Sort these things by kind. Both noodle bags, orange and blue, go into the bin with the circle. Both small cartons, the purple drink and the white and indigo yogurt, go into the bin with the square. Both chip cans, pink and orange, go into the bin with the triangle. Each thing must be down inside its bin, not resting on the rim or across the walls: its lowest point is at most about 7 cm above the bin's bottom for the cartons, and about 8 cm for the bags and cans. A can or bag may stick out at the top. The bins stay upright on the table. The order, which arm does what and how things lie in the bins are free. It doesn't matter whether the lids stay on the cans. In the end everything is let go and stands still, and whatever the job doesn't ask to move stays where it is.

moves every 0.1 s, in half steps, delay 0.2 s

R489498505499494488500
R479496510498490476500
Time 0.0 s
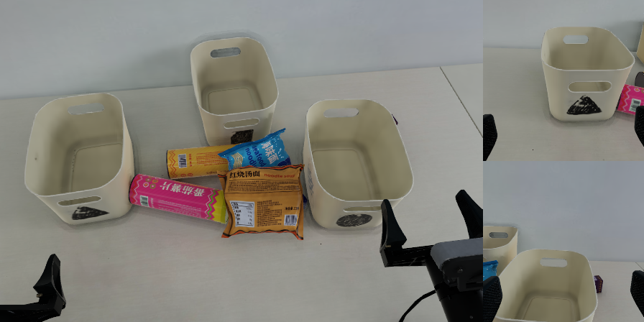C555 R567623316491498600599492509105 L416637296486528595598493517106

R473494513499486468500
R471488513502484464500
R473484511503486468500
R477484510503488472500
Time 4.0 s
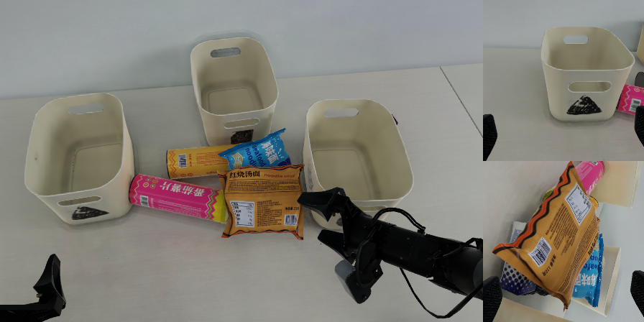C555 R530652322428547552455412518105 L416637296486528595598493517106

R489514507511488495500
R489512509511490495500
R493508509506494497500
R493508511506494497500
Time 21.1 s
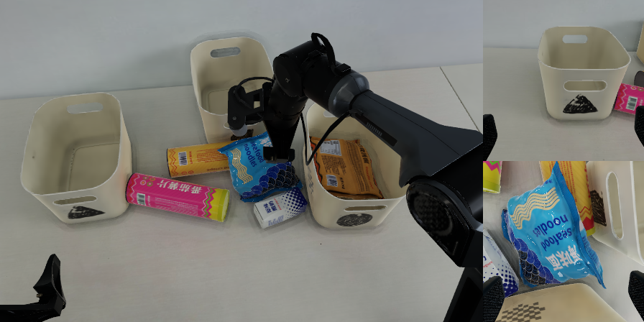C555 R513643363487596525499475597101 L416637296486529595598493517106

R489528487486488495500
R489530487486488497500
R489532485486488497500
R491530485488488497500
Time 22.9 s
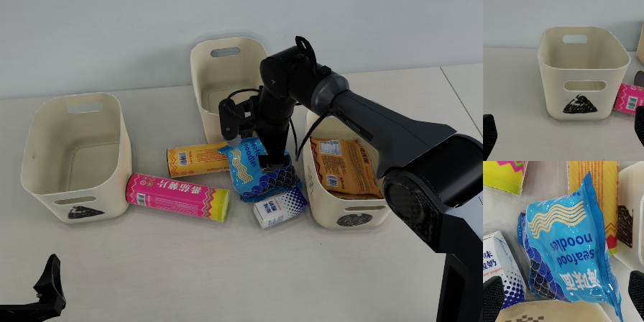C555 R510649361488598515488483598101 L416637296486529595598493517106

R503550508502506496500
R503546510504504496500
R503546512504504496500
R503538510
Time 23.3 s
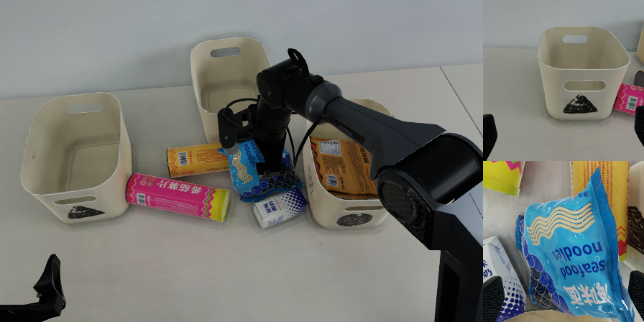C555 R509656361489598516490483598101 L416637296486529595598493517106

R503532508
R503528506
R505528507
R505526507
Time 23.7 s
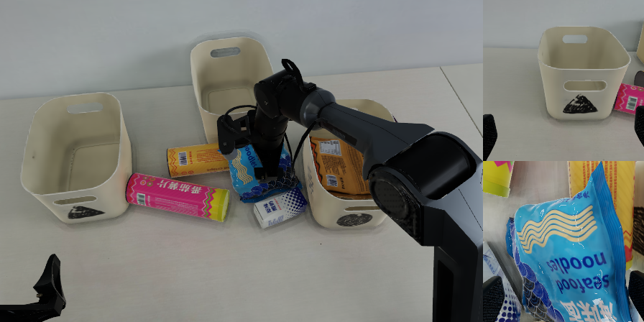C555 R509661362490598516491483598101 L416637296486529595598493517106

R506526505
R504526504
R504524504
R506518505
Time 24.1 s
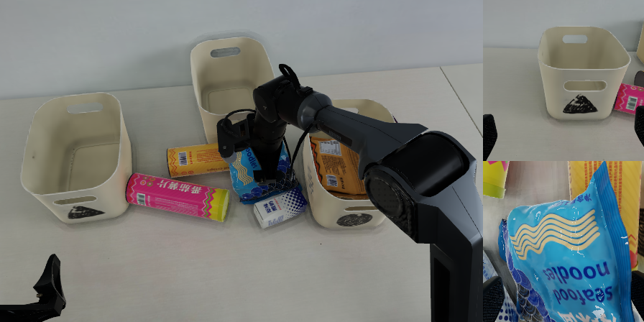C555 R509664363490598517491482598101 L416637296486529595598493517106

R508512503
R506510501502500498460
R506508501502500498460
R508508499500500496460
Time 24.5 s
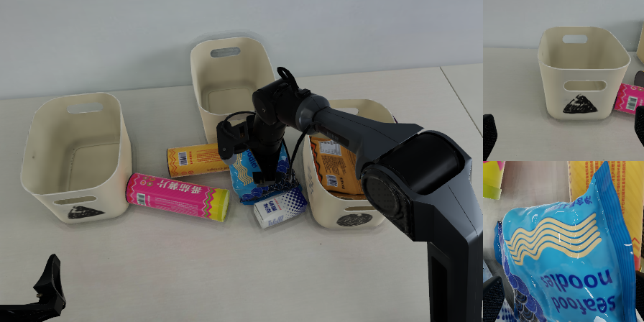C555 R508666364490598517491482598087 L416637296486529595598493517106

R508510497500500496460
R506514499500502498460
R506516501500502498460
R506516501500502498460
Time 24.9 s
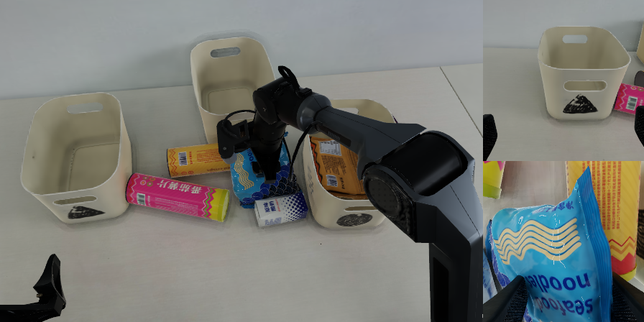C555 R508664363490598517490482598062 L416637296486529595598493517106

R506516501500502498460
R506516501
R506516501
R506518499500502498460
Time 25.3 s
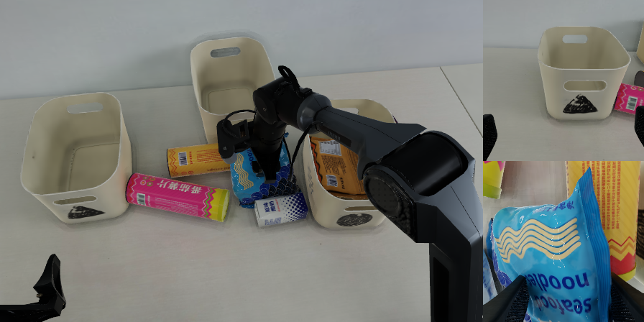C555 R508664363490598517490481598059 L416637296486529595598493517106

R506518499500502498460
R506518499500502498460
R506520499498502498460
R506520499
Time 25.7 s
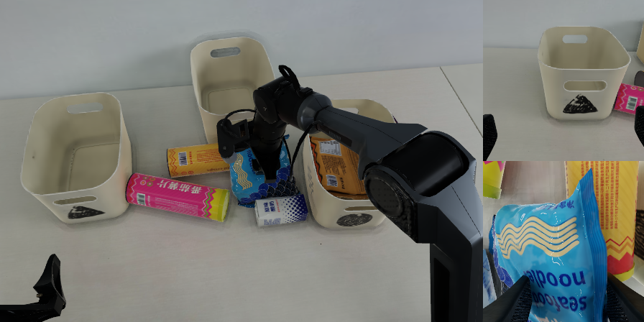C555 R508664363489598518490481598055 L416637296486529595598493517106

R506520499
R506506499504498500490
R506492501508494505490
R504478500513492509490
R504466502515490512490
R506452505517492514460
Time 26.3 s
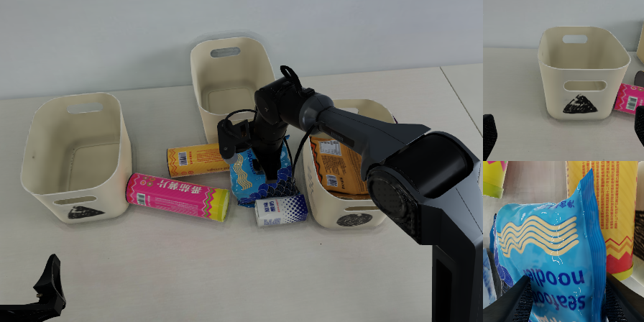C555 R508663363487597520488479597052 L416637296486529595598493517106

R505442507519494516460
R505432507520496518460
R505422507520498518460
R506406503520502520460
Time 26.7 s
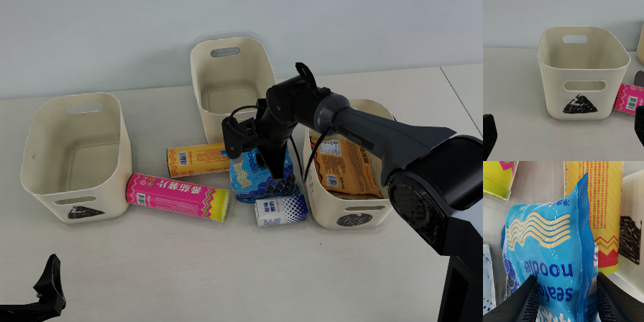C555 R509656362479595525485471595043 L416637296486529595598493517106

R506396501520506522460
R507388495520510524490
R509384493518512526490
R512380485512516525490
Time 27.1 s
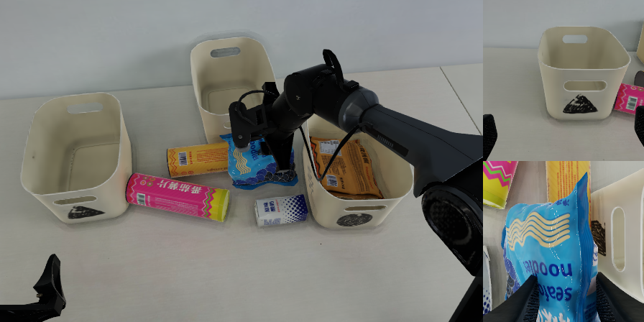C555 R509641361470589534489462592042 L416637296486529595598493517106

R516378480507518527490
R514414485504514520490
R509444495505510513490
R506472503503506506490
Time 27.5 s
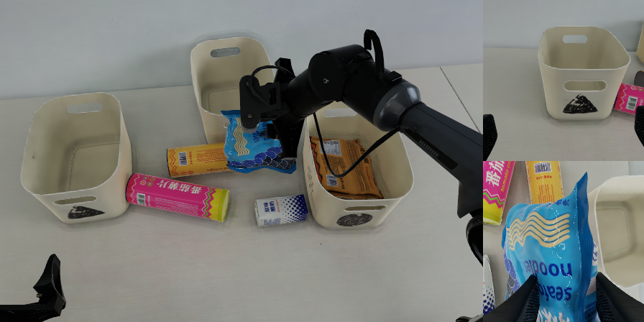C555 R510625358462584539499457590042 L416637296486529595598493517106

R506482505504506504490
R503480506504506504490
R503480506504506504490
R503482506506504505490
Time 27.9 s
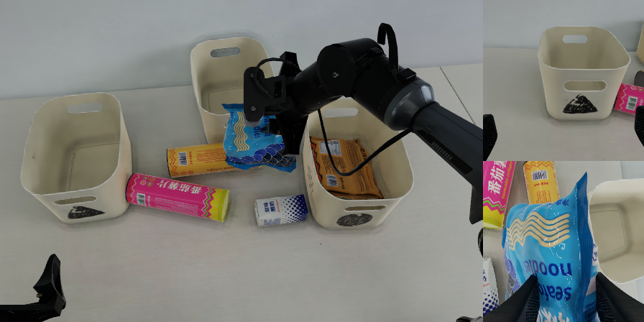C555 R510623358461583540502458591042 L416637296486529595598493517106

R504486504
R502492504
R500498504
hold
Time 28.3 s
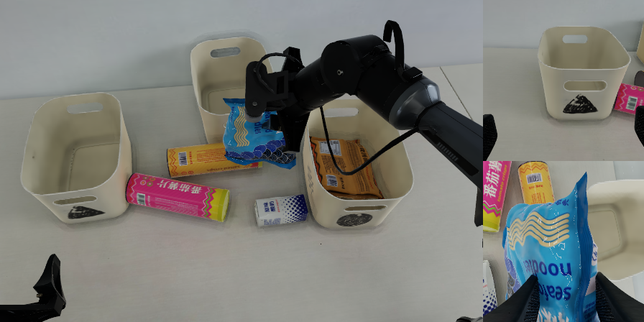C555 R511621358461582542503456590042 L416637296486529595598493517106

hold
hold
hold
hold
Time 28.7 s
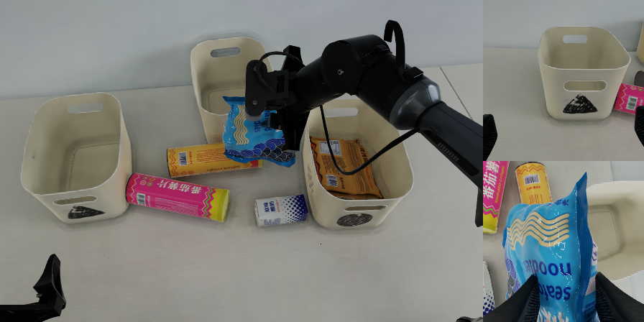C555 R510621359460581542504455589042 L416637296486529595598493517106

hold
R512476485497504508490
R521450470494508518490
R537430453492512523490
R546426444490512523490
R558448445488510519490
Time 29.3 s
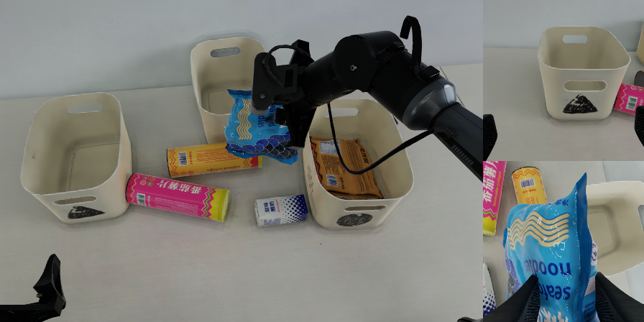C555 R514614357456578544511456589041 L416637296486529595598493517106

R565468448489510513490
R544490462491506507490
R547508469492504501490
R559520472492504499490
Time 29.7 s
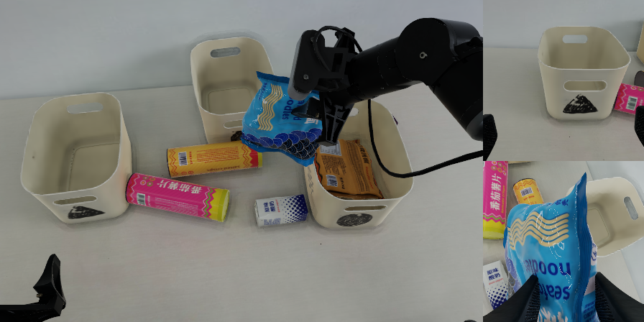C555 R525605349453575546523460589041 L416637296486529595598493517106

R553520475492504499490
R556526482492504495490
R562532486491504493490
R548528487493502493490
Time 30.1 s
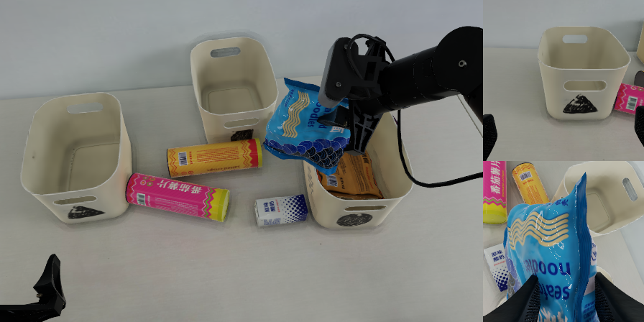C555 R534607347456577547526461588041 L416637296486529595598493517106

R549530493491502491490
R555532497489502489490
R566536505487504485490
R567544509484502482490
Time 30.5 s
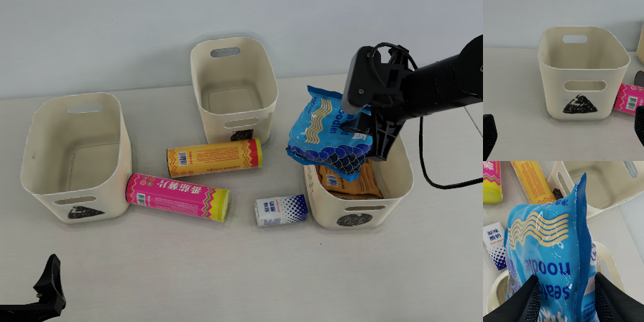C555 R544610347461579547529462588041 L416637296486529595598493517106

R565554515478500482490
R560556520476498483490
R546560521477494486490
R532564519477490490490
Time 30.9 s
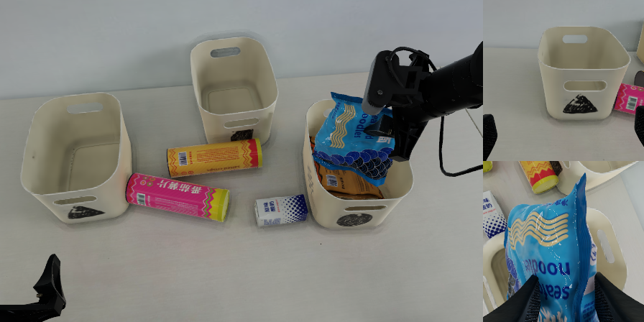C555 R555617350470586541528467590041 L416637296486529595598493517106

R517566514477486494490
R507566509476486498490
R500566504478484500490
R494564501480484502490
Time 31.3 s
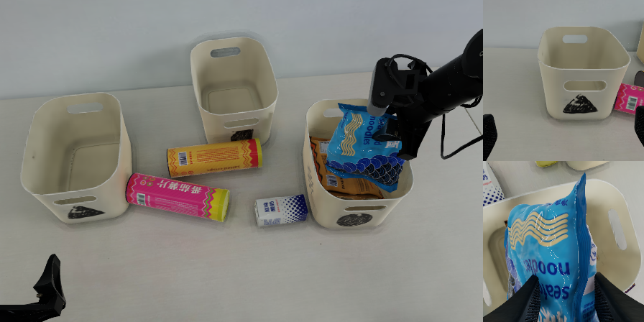C555 R559627354472591530523476594041 L416637296486529595598493517106

R492546497484488502490
R488542495485488505490
R487540493485488505490
R487540493485488505490
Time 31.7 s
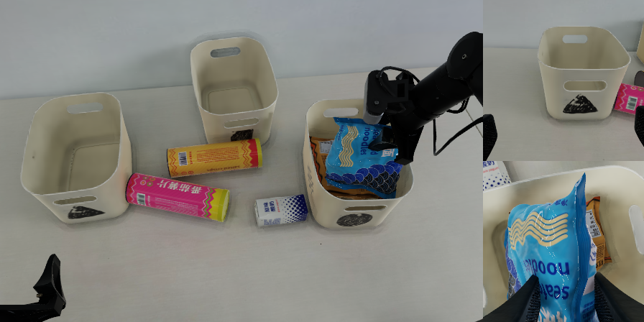C555 R559634355471593523518482597041 L416637296486529595598493517106

R489534491485490505490
R487530489487492505490
R487528487487492507490
R487528489487492507490
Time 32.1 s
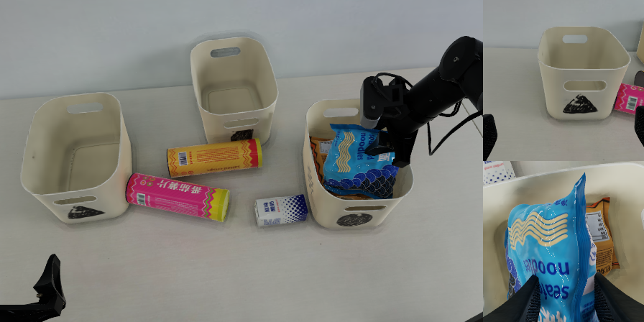C555 R559638355470594518514486598040 L416637296486529595598493517106

R487532487487490507490
R489532487487490507490
R491526485487492505490
R491520485489494505490
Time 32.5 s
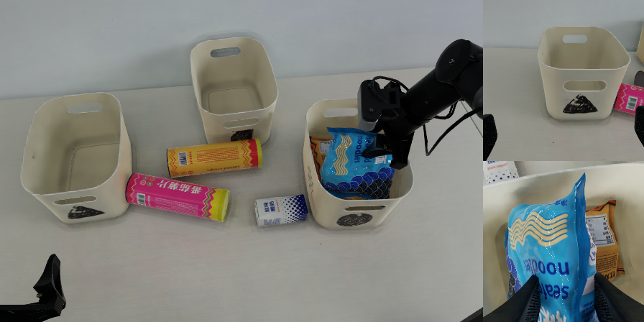C555 R558641355467593515512488599040 L416637296486529595598493517106

R491516485490496503490
R491514485492496503490
R491514485492496503490
R491514487492496503490
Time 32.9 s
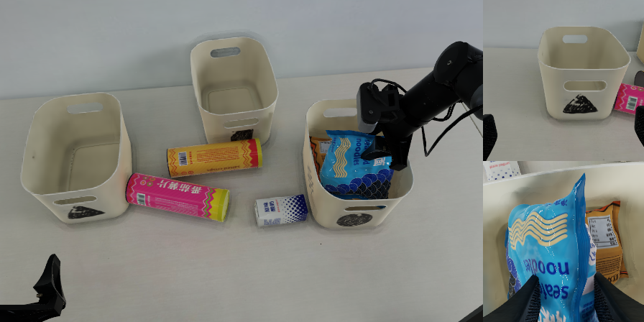C555 R558642355467593514511489599040 L416637296486529595598493517106

R493510489492496503490
R495506491494498503490
R497502494
hold
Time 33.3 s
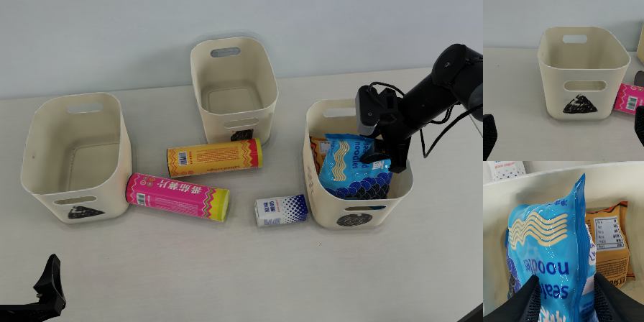C555 R557644354466593510510493599040 L416637296486529595598493517106

hold
hold
hold
R500500500500500500540
R500500500500500500540
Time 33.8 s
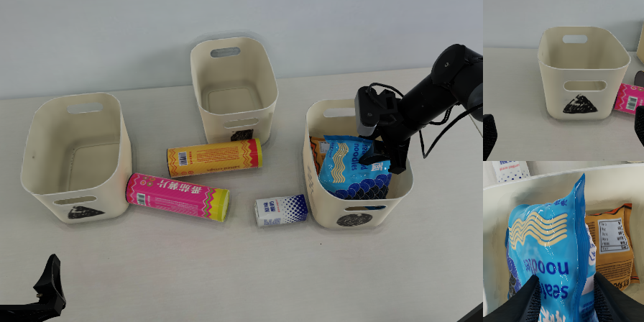C555 R557644353465593510510493599040 L416637296486529595598493517106

R500500500500500500535
R502500500500500500515
hold
hold
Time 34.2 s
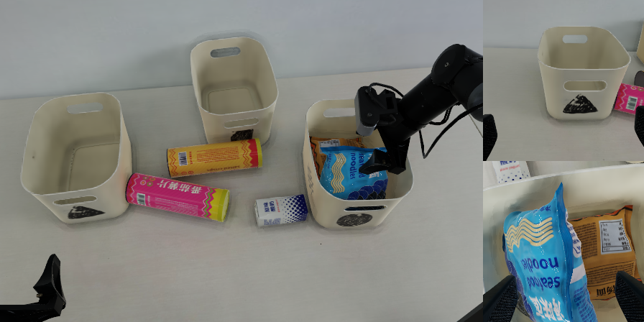C555 R557644353465593510510493599081 L416637296486529595598493517106

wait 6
R476492498502498496500
R452484495505496492500
R431474491505496488500
R422466492507496487500
R448470499509498491500
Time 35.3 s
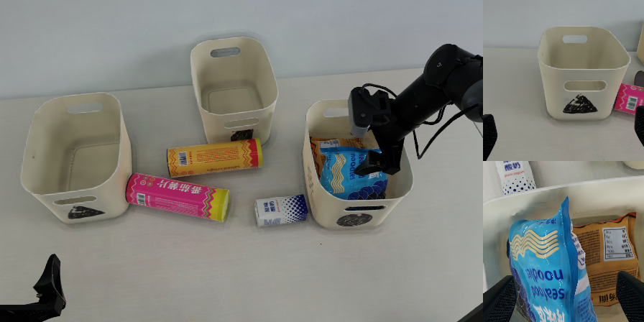C555 R551643352466594508507494600081 L416637296486529595598493517106

R448470499511498489500
R440468494511498487500
R440470496509498489500
R437480492509496487500
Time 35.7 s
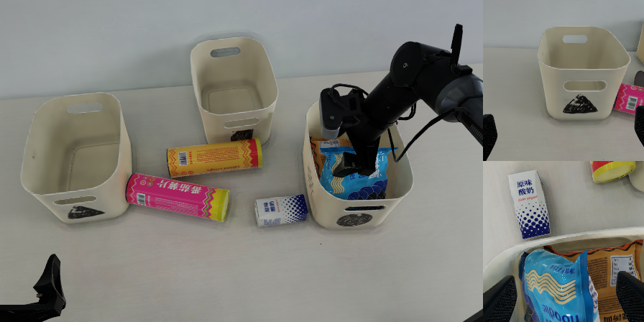C555 R540640349472596508503493600081 L416637296486529595598493517106

R431492483506496484500
R449498487505498486500
R455520485502496484506
R459542486498496482506
